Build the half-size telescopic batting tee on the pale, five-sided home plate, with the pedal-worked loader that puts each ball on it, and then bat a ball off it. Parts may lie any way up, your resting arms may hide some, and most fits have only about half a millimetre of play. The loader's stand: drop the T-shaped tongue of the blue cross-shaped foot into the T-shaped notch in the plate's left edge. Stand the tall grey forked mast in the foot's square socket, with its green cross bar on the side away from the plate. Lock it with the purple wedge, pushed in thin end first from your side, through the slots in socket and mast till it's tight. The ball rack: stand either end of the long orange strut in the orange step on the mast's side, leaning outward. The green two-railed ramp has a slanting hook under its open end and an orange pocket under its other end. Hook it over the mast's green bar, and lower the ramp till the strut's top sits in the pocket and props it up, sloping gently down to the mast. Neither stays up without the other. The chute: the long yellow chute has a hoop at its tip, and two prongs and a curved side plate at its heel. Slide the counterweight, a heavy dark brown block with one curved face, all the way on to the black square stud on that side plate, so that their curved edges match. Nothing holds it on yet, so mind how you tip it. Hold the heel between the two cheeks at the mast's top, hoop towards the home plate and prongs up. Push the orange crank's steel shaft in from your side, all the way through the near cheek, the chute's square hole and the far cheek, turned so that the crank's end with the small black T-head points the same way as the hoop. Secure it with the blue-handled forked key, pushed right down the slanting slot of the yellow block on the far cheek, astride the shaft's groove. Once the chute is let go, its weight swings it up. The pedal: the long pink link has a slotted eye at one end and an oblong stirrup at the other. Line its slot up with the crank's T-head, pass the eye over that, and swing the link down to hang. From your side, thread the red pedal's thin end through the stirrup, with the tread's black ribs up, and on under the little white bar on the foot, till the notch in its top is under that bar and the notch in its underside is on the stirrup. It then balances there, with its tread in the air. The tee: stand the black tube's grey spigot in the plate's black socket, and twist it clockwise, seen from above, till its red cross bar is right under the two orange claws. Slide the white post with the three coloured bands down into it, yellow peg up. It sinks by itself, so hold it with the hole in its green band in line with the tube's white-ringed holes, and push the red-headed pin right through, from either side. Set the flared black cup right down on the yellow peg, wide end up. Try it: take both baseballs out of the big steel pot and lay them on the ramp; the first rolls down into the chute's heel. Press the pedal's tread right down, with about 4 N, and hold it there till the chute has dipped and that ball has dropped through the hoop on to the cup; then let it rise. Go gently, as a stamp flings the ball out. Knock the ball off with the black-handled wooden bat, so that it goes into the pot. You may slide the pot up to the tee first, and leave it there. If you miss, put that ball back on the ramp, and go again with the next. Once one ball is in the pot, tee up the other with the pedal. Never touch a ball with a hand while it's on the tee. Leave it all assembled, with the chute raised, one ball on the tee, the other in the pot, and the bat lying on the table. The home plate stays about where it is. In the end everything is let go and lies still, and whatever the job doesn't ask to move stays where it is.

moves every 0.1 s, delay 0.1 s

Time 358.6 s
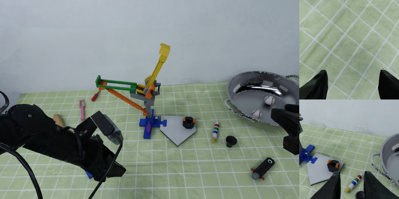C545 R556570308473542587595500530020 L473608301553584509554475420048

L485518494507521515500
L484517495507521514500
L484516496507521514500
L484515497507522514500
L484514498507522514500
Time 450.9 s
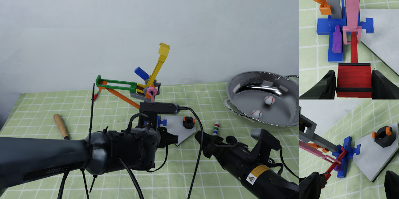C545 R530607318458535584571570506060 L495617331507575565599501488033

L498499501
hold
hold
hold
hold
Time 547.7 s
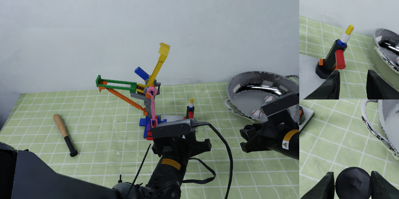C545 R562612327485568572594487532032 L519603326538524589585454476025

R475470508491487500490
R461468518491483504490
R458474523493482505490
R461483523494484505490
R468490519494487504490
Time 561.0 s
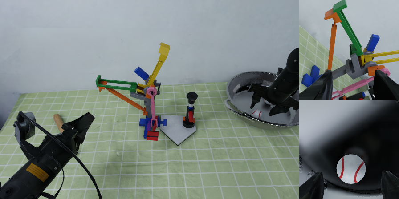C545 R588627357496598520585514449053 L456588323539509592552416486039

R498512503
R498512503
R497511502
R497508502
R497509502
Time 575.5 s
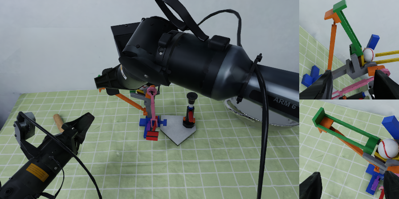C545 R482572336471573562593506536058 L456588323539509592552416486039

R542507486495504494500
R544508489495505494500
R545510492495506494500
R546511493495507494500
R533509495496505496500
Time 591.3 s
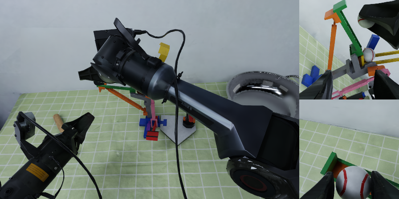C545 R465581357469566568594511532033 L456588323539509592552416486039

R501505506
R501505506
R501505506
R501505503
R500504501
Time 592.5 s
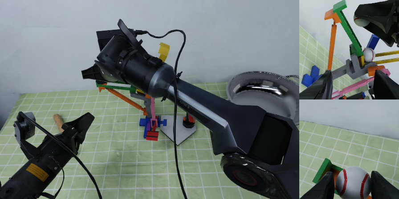C545 R465583360469567568594511533033 L456588323539509592552416486039

hold
hold
hold
hold
hold
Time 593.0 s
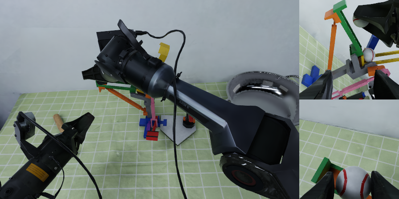C545 R465583360469567567594510532033 L456588323539509592552416486039

hold
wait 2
R500504500
R501506500
R501507500
R500504501
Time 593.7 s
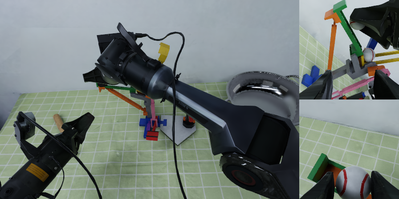C545 R466585360470568567594509533033 L456588323539509592552416486039

R499498501503500503490
R499498501503500502490
R499499501
hold
hold
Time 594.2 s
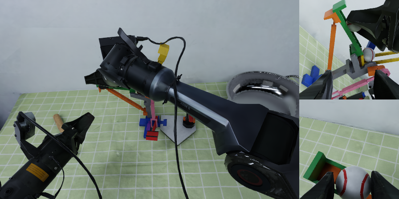C545 R466587360469567567594510532033 L456588323539509592552416486039

hold
hold
hold
hold
hold
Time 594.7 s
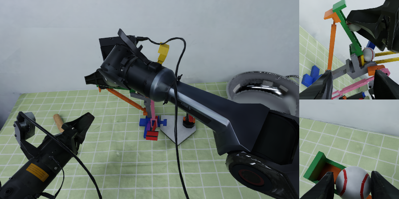C545 R466587360469567568594510533033 L456588323539509592552416486039

hold
R500499499500500500514
R500499500500500500513
R500499500500500500510
hold
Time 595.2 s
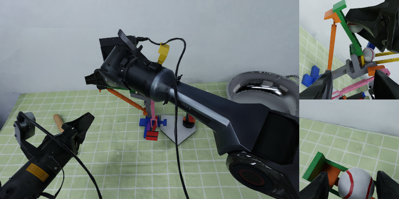C545 R466587360469567568594510532044 L456588323539509592552416486039

hold
hold
hold
hold
hold
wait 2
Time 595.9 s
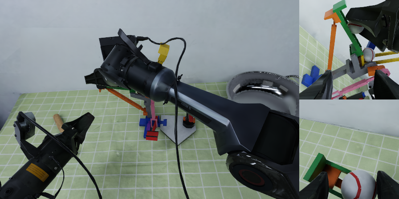C545 R466587360469566568594511532044 L456588323539509592552416486039

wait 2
R501498497
R502494495
R501487489
R499480483
R501477476498501502500
R504474473497502504500
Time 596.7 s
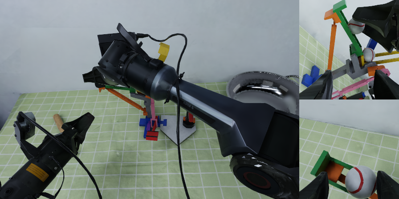C545 R466583357469567568594510532044 L456588323539509592552416486039

R512473473494505507500
R518475473492506508500
R524478473490507509500
R527480472489508509500
R520487479491506507500
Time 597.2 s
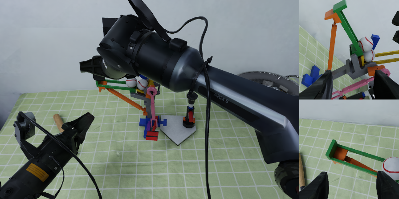C545 R472571347468569565595521525044 L456588323539509592552416486039

R523490481491507507500
R528492481490507508500
R530493482490508508500
R534493485490509509500 L499504503498499501500
R537495485489510509500 L497507507496499503500
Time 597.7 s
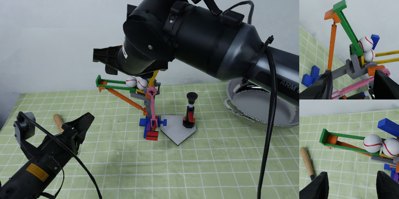C545 R482564339466572560594533513044 L456588323539509592552416486039

R539498486489511509500 L497509509495498504500
R541501487489512509500 L495515512492498507500
R542505488490512509500 L493520515489497509500
R540507490490512509500 L491522516488496510500
R539509493491513509500 L490524516487496511507
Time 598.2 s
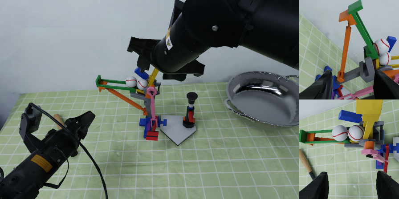C545 R500563333468576556590543493044 L454592327535520592558419496039

R538511495491514510500 L488525515486496512507
R534511496492513510500 L488522513487496510500
R534513497492514510500 L486522512486496510500
R534515498493515510500 L485523511485495510500
R530515499494514509500 L486521509487496510500
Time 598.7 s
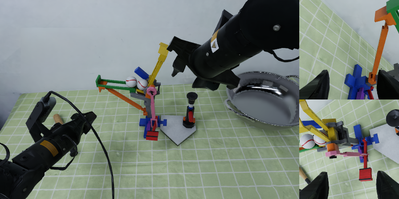C545 R516567331470579553582550471044 L450600333526541588569428513045

R530517500493515509500 L486522507486497511500
R532519501492516509500 L484522506484496511500
R525516501494514508500 L486518505487496508500
R526518502494515508500 L484519502485496509500
R529520502493517509500 L483519501484496509500
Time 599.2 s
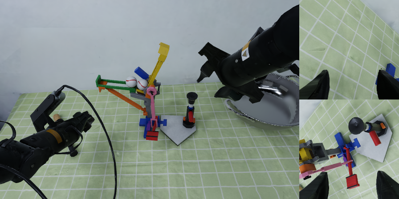C545 R529573331473582551570553452044 L445607336516558580576441527045

R524517502494514508500 L485516500486497508500
R524519502494515509500 L484516498485497508500
R527521503493518510500 L482517496482496509500
R531524504491521511500 L479518494479496510500
R532526505490522511500 L478517491477496511500
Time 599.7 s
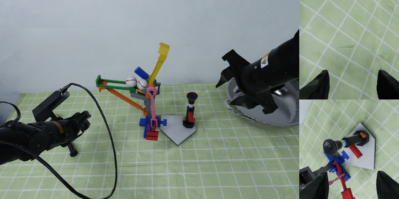C545 R542582332477584549550553432044 L439614336504576565581459543045

R530526505490522510500 L479515487477497510500
R530528505490523510500 L480513484476496509500
R528530506489523510500 L481510482476497508500
R527530506489523511500 L482507480476496508500
R525530506488522511500 L486505481480497506500
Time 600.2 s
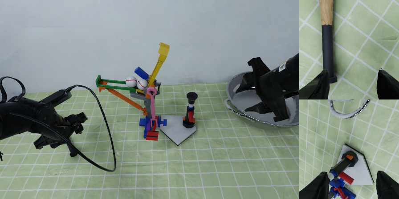C545 R555589334481587545523548416044 L432618333491591541582483554045

R525529506488522511500 L489503483484498505500
R524530505488522511500 L493502489490499503500
R524529504487523511500 L496501493494499501500
R522529504487522512500 L497501496497499500500
R521529504486522512500 L497501497
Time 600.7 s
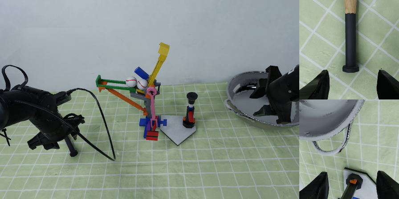C545 R567600337482591537488535407044 L429619328485596523582499557045

R519527505486521512500 L498501498
R517524504487520512500 L498501498
R511518502490515510500 L499501498
R508516501491513508500
R507515501492511507500
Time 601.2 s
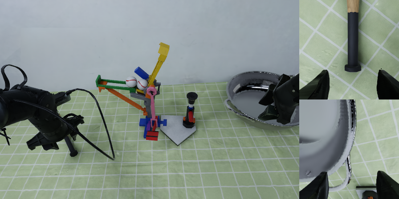C545 R575608339479593529461519410044 L428619328485596522581500558045

R507515501492511507500
R506513500493509507500
R504511499494508506500
R503511499494508506500
R503511499494508506500
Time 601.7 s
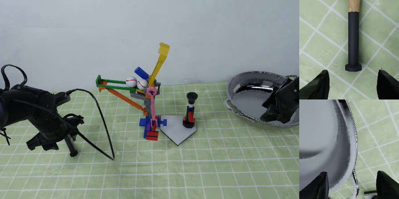C545 R578612340476594525451511414044 L428619328485596522581500558045

R504511500494508506500
R502509499495506505500
R500507498496504504500
R498506498496503503500
R498505498497503503500
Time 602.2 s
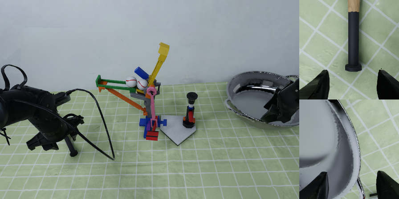C545 R580613341474594523445506416044 L428619328485596522581500558045

R498505498497502503500
R498505497497502502500
R498504498498502502500
R499503499
R499502499
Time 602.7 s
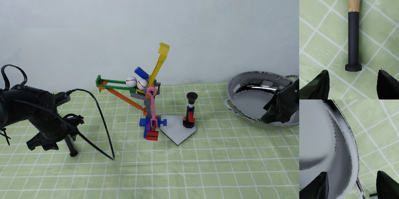C545 R580614341473594522444503417044 L428619328485596522581500558045

R500502499
R500502498
R500501498
hold
hold
